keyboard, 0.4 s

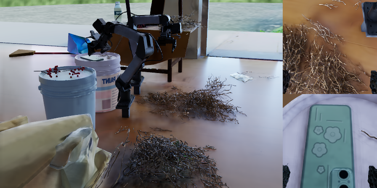R -290 450 2171, -47 73 49, 72 0 69, 94. L 151 466 2294, -10 68 -72, -99 -1 13, 93. Camera 820, 0 32 95, 100 1 0

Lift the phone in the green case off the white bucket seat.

R> f18 w1
